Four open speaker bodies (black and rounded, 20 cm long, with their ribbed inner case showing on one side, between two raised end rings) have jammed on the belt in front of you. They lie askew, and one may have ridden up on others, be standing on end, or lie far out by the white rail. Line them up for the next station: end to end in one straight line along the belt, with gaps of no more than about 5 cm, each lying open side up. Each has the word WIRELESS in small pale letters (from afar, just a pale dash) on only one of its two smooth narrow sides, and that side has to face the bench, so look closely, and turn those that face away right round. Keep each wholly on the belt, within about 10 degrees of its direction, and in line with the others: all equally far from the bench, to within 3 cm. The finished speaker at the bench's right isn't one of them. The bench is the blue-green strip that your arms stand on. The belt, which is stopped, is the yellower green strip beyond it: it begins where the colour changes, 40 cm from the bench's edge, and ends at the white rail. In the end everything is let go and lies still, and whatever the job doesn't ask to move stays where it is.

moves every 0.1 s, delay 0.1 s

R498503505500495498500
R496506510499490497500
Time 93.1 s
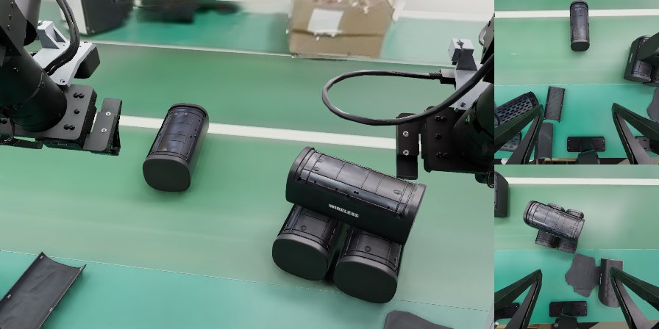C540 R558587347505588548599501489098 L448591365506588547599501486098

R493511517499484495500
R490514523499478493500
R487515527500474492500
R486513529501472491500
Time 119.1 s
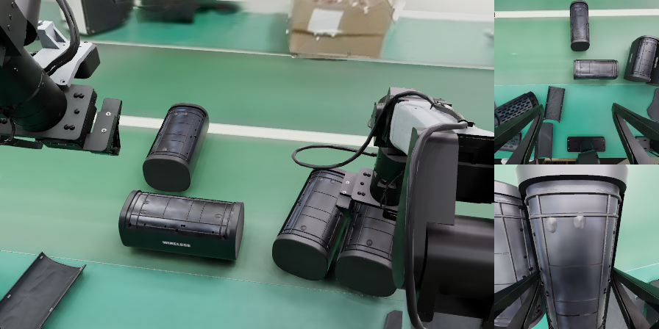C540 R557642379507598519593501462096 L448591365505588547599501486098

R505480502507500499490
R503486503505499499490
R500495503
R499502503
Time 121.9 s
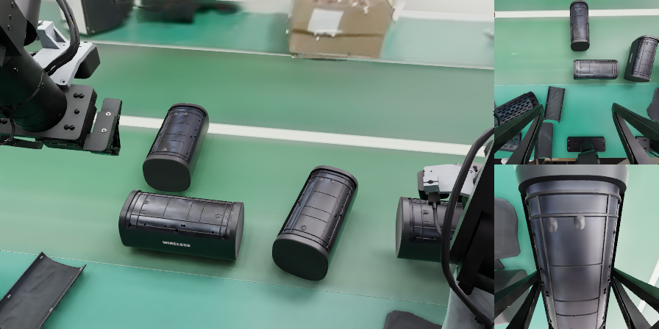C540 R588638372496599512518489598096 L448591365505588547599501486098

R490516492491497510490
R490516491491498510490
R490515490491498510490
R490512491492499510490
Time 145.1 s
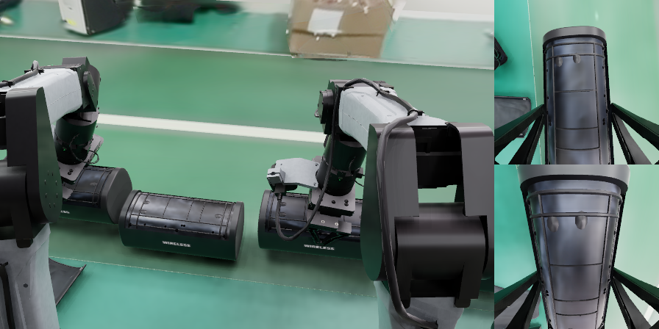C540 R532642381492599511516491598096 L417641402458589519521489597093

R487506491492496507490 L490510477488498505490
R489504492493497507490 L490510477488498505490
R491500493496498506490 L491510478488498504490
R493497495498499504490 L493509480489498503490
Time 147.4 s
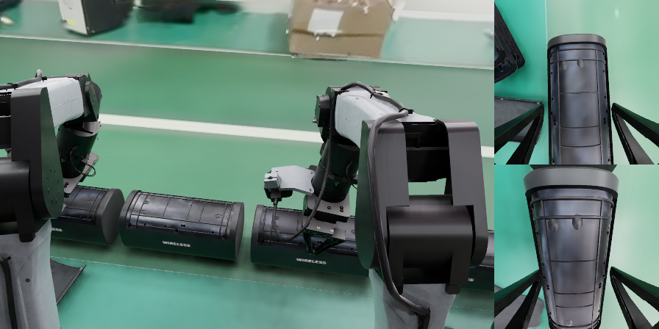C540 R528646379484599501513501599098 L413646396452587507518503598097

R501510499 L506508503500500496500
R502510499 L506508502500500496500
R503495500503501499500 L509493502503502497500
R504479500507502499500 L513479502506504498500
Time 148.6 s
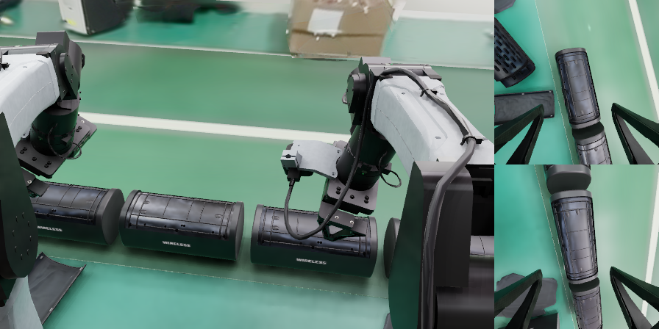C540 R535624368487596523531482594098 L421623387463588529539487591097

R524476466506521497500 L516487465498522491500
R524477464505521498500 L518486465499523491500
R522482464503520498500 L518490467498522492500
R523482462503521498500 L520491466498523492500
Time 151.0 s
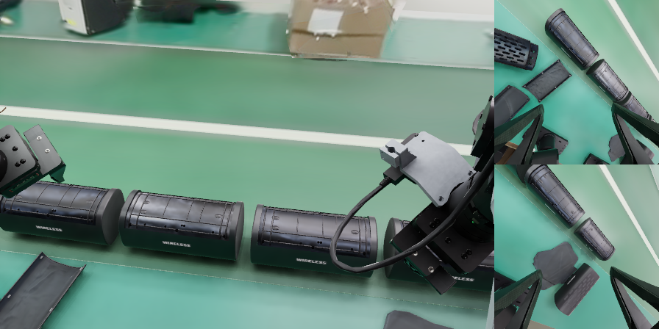C540 R556600336505589546577468555098 L431604354502590544580472553097

R499496496503503500500 L509496501504506497500
R499497496502502500500 L508497500504505498500
R500499498 L506498500503503498500
L503500500
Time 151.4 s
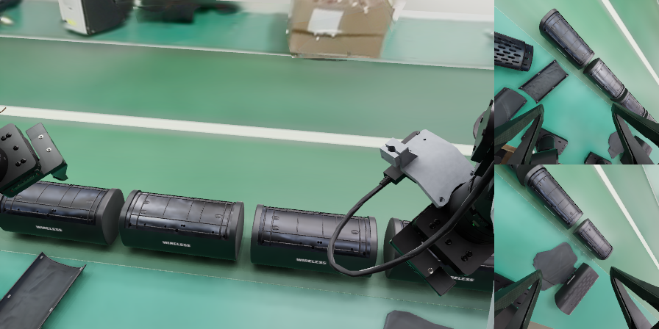C540 R555598335506587548578466553098 L433602354505588548582469548097

R500502500 L501503501
R500502500 L500504501
R500502500 L499504500
R500502500 L499504500
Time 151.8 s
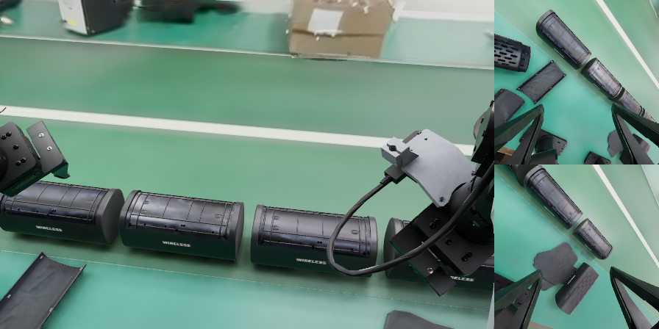C540 R556598335506587548578466552098 L433602354506587548582468548097

R500502500 L499503501
R500502500 L499502501
R500502500
R500502500
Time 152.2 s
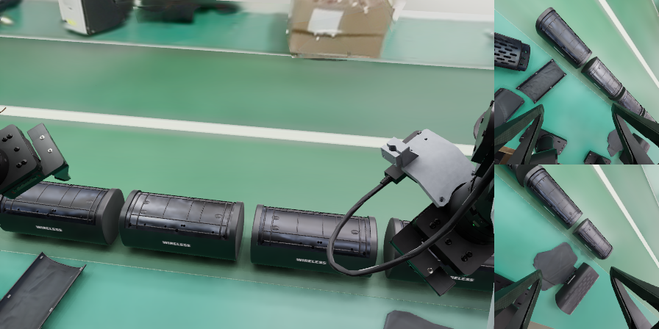C540 R556598335506587548578466552098 L433603354507588548581468548097

R500502500
hold
hold
hold
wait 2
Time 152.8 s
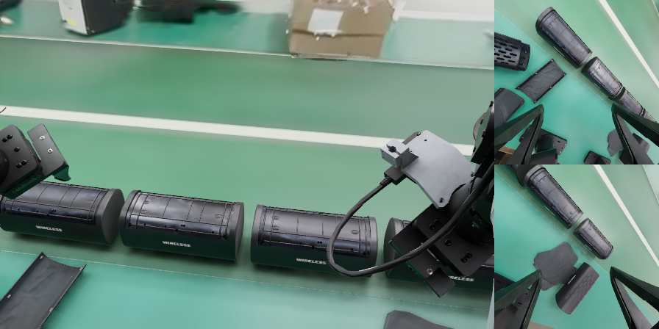C540 R556599335506588548578466552098 L433603354507588548581468548097

hold
hold
hold
hold
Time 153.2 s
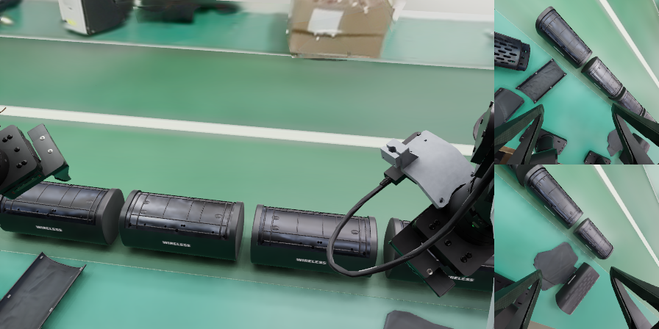C540 R555599335506588548578466553098 L433603354507588547581468548097

hold
hold
hold
hold
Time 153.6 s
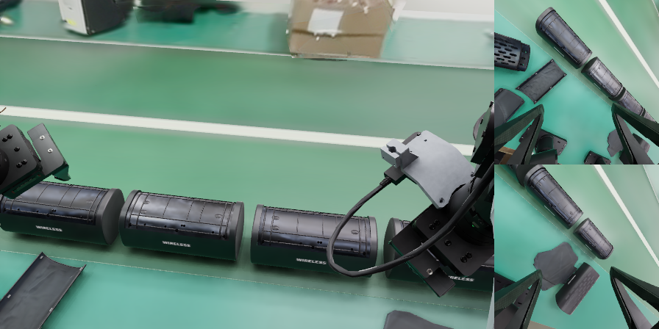C540 R555599335506588548578466553098 L433603354507588548581468548097

done
